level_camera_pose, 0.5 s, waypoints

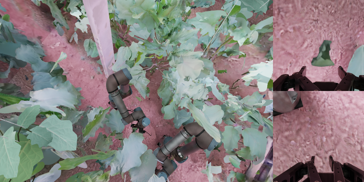R 202 1670 -171, -1 100 1, 53 2 -85, 42. L -3 1682 265, -30 95 -1, -95 -30 1, 87. Camera 1758, 0 92 38, 100 0 0
R550917207499600501553502415042 L499921316470595499405470501087

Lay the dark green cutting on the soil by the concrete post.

L494935316467595499405467501087
